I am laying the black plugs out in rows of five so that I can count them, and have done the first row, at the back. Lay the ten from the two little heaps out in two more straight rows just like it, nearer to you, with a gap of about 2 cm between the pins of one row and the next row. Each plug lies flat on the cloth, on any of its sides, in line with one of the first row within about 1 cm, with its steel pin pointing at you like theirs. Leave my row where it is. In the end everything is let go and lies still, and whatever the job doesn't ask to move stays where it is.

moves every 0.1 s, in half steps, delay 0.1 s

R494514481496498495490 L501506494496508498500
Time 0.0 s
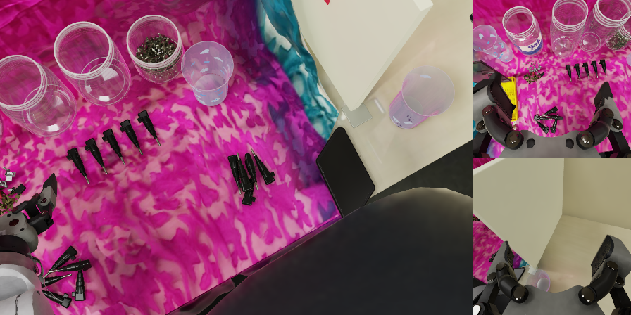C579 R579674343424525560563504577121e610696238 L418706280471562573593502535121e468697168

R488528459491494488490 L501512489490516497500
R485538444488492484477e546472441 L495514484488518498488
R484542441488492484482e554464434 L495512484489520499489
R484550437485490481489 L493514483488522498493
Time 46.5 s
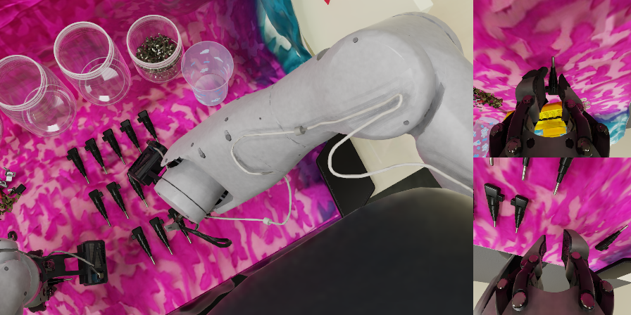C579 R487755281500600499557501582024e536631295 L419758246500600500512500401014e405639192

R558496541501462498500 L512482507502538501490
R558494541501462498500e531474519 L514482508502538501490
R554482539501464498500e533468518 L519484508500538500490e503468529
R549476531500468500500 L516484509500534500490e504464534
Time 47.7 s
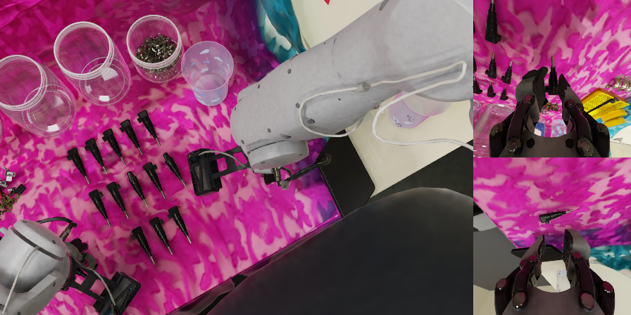C579 R510745296500600500467500594027e545611298 L432747251501600500446501416014e407625205

R504500500501396498500 L496498498e507478517
R503498504503396499500 L496498498e509474521
R504500500501394498500e497498496 L492496498
R506500501501394498500e504502505 L495498497
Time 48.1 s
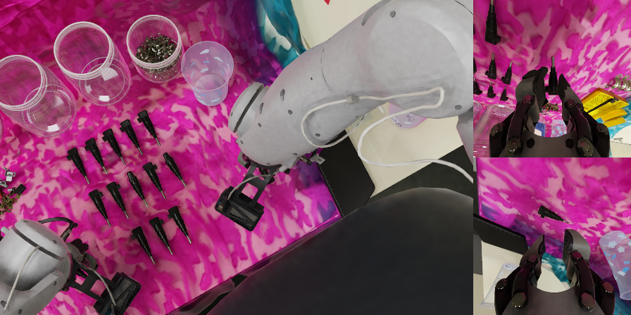C579 R510745296500600501410499543027e541609295 L432747251501600500446500416014e408624207

R502502496498396499500
R505502496499396497500
R504500502501396498500e488494489 Le508482518
R504498505503442499500e500498500 Le509484516
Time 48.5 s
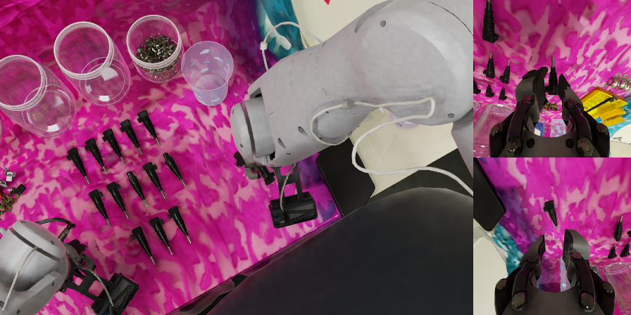C579 R510746296500600500406500465027e540608294 L432747250501600500446500416014e408623207

R501498503500488500500
hold
hold
hold
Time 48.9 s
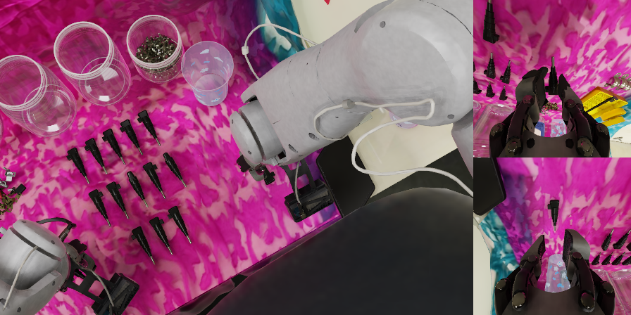C579 R511745296500600500413500451027e540608294 L431747250500600500446500416014e409621209

hold
hold
hold
hold
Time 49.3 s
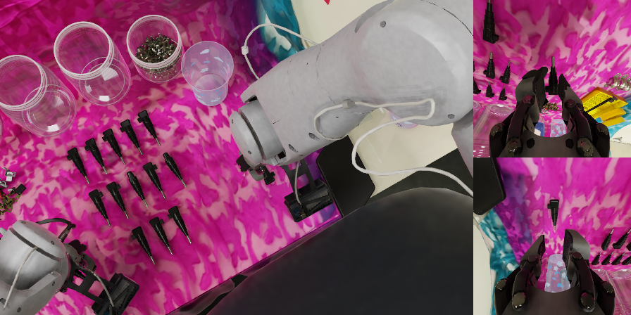C579 R511745296500600500413500451027e540609294 L431747250500600500446500416014e409621210

R500528500 L520508509500514500490
R500554500 L541516516500528500490
R505568496 L551522514500534500490
R505570496 L553526511498534499490
R505556496e504556514 L552528510498532499490
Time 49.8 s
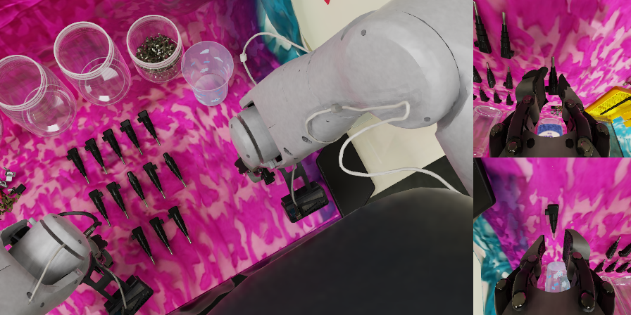C579 R510755297499600500413500451027e538616295 L439750254500600501431501428014e413622216

R505542496e508546514 L549530511498532499490
R502526496 L542538507498532499490
R502518496 L536544506498532499490
R503510499500502500485 L522542498497520501490
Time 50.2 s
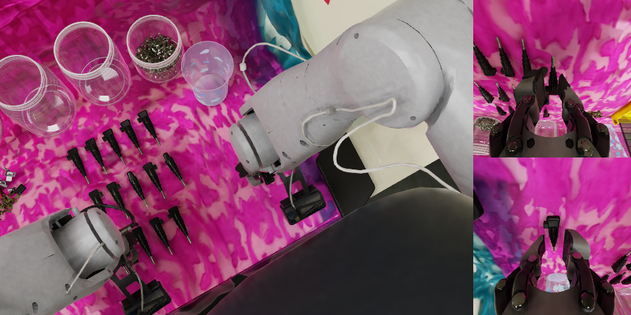C579 R510762296500600500413500451027e538624297 L448756257501600501416501446014e419626225

R503506499500500500485 L507538495499508502490
R503502499500500500486 L501528494
R503502499501500498493 L501520494
R503486499501502498494 L502510496498500499514
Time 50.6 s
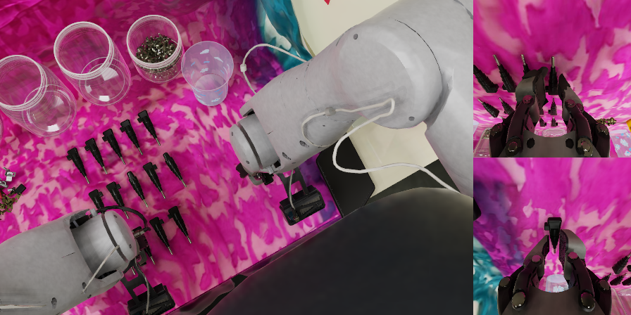C579 R510763297499600500413500451014e539625297 L450761257500600501413500451014e422630228

R504470497500502500494 L502506496498500499505
R497472496500516500490 L502504496498500499508
R495480497500532500490 L500504496
R492486493500538500490e527502517 L500488496
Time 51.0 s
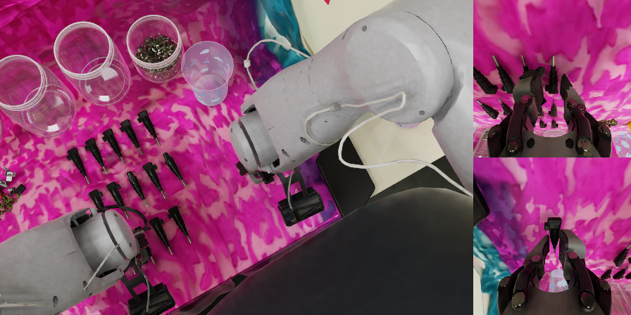C579 R510758296500600501409500459014e540622298 L450762258500600500413501451022e422630228

R492488493500538500490e528506520 L500472496
R491490488497536501490 L493454496
R492492486497536501490 L484444496
R492492489500538500490 L475442491
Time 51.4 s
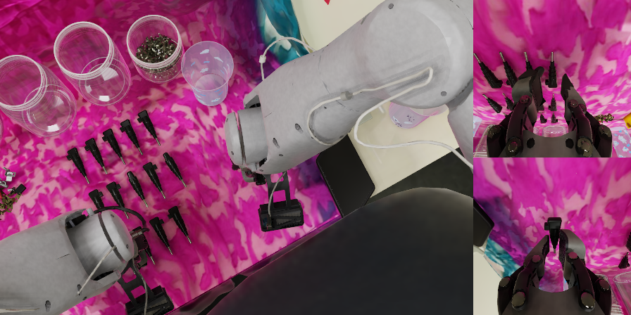C579 R508756296500600501401500485014e544622300 L449756256501600499412501452023e420626227

R493492487498536499490 L470446488
R492492486498536499490 L466448486502498501505
R492492489500536500490 L463450484502498501505
R491492488499536502490e521512512 L463452484
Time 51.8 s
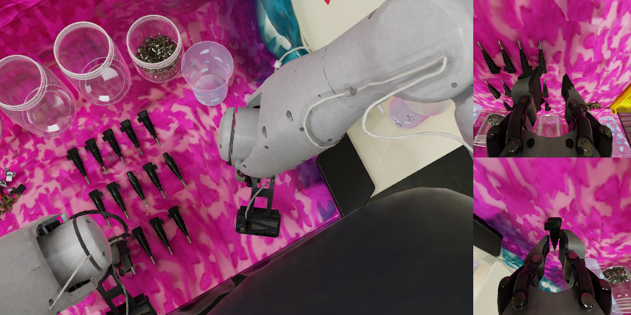C579 R506754294500600501401500513013e546623302 L444746253501600500413501451026e417616221

R492492489497534501490e521514512 L466454484
R495496488497522501490 L478470490
R482486483498522499490 L475470491
R470474472498532499490 L471460486
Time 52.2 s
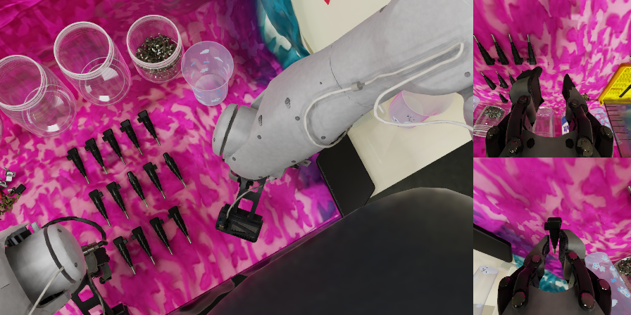C579 R504752292500600501406500535013e549624303 L438738250501600500413501451028e414609214

R461470472500536500490 L468458487
R468474476500534500490 L474464488
R483486486500562500490e518522510 L485480494
R493496496500592500490e537540520 L494494499e493500487
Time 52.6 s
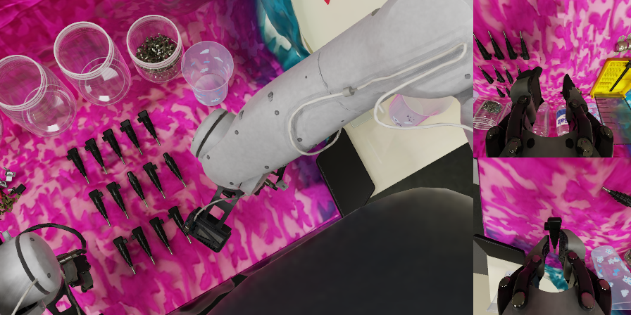C579 R498747288501600501421500561013e548624303 L433731247501600500413500451028e413603208

R501502494497602501490 Le495506493
R502502492497602501490
R501502494497602501490
R504502493497600501490e545560513
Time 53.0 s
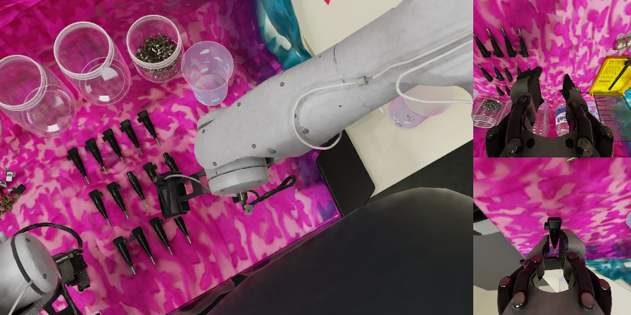C579 R497747288501600501484499599013e554632306 L433731248500600501413501451028e412603207

R503502495497600501490e550570509
R502504488495604502490
R501504489496558500490
R500504491496512500490
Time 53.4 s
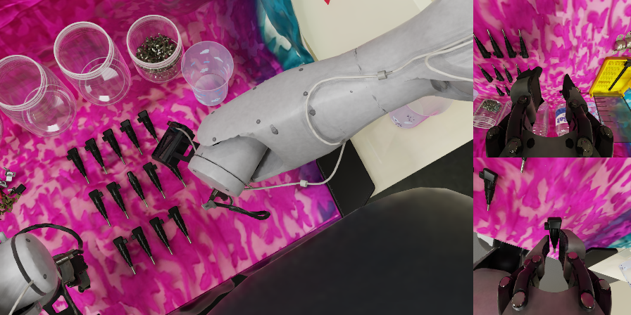C579 R498747288501600501551499586013e562643307 L433731247500600500413501451028e412603207

R500500496
hold
hold
R500500496
R500500496
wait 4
R482508488500514500490
R464518474500528500490
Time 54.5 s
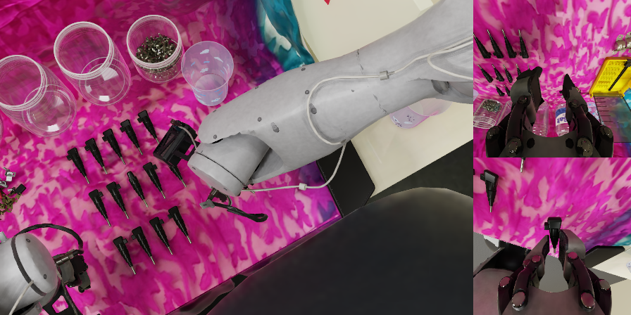C579 R497747287501600499555500583014e562645307 L433731247500600500413501451028e412603207

R453522465500532500490
R454522463500532500490
R453524465499532502490
R456528472502530501490
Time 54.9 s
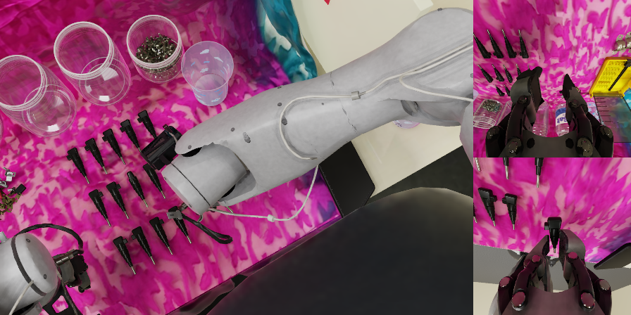C579 R489751280500600498574501568013e555651303 L433731247500600500413501451028e412603207

R463534484505530498490
R466538486504530497490
R481538492503518499490
R495536497
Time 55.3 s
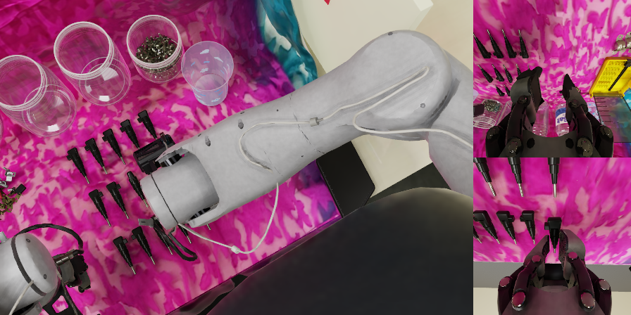C579 R481758276500600499586501550013e544651298 L433731247500600500413501451028e412603207

R502526501e477490488
R501516503e474478490
R498504512505498498514
R499502511
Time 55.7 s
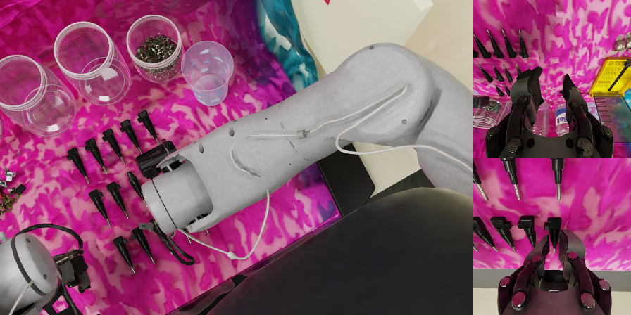C579 R481762275500600498587501549014e541651295 L433731247500600500413501451028e412603207

R501502507502500501507
R502500505e481472494
R502484505e477456496
R500466512505496498500
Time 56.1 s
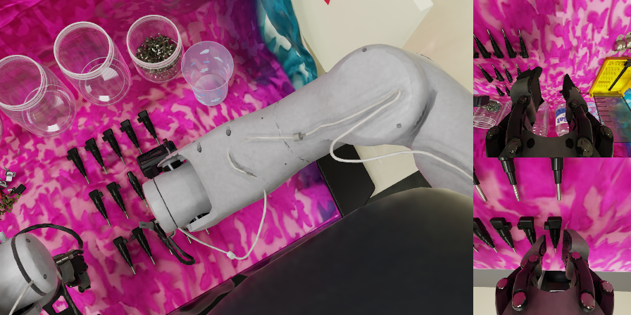C579 R481762275500600498587501548023e539648295 L433731247501600500413501451028e412603207

R501450514
R506440522
R512438536e507422515
R517442544e508416511
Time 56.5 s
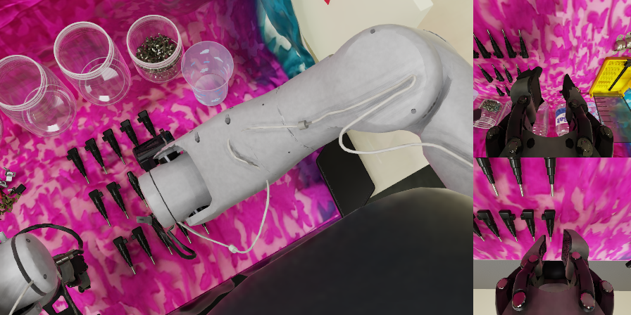C579 R482753278500600499587500550023e540639298 L433731247501600500413501451028e412603207

R521448557504502500504
R522450555
R523452554
R523454554e516432500
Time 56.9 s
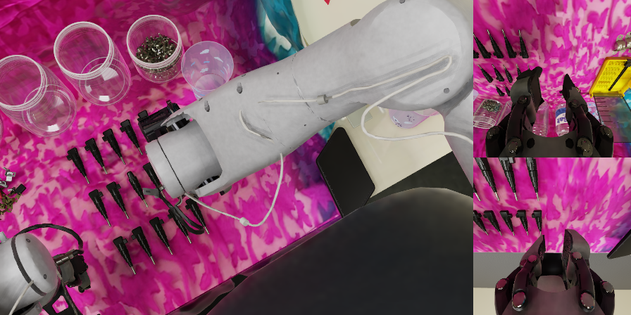C579 R486742287501600499587500550026e543626300 L433731247501600500413501451028e412603207

R522456551e510432494
R521456553
R516464541
R514470537
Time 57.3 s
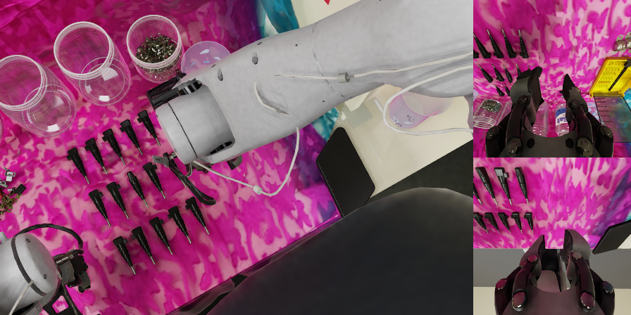C579 R490734296501600500587500550027e546616300 L433731247501600500413501451028e412603207

R509484521
R503494511e497484494
Re492488493
hold
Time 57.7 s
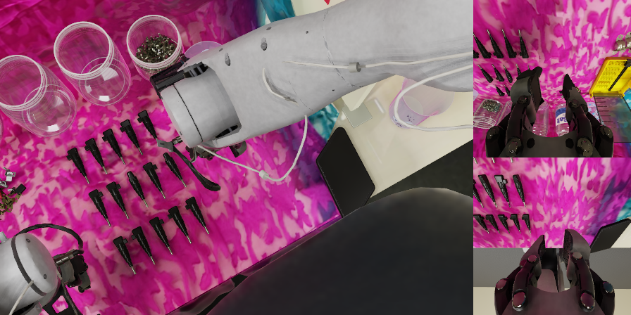C579 R491731299500600500587500549027e548612300 L433731247501600500413501451028e412603207

hold
hold
hold
hold
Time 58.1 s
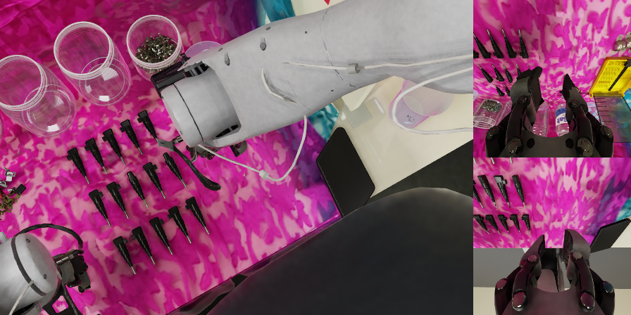C579 R492731299500600500587500549027e548612300 L433731247501600500413501451028e412603207

hold
hold
hold
hold
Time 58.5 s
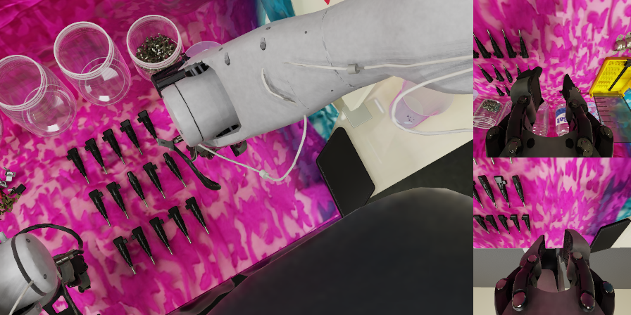C579 R492731299500600500587500549027e548611300 L433731247501600500413501451028e412603207

hold
hold
hold
hold
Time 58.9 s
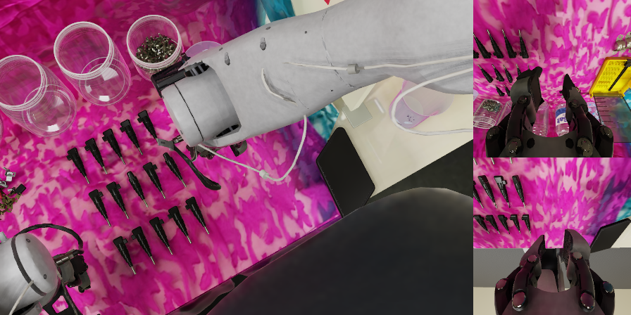C579 R492731299500600500587500549027e548611300 L433731247501600500413501451028e412603207

hold
hold
hold
hold
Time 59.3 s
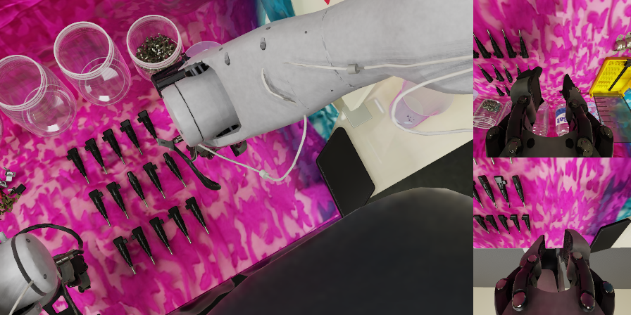C579 R492731299500600500587500549027e548611300 L433731247501600500413501451028e412603207

done
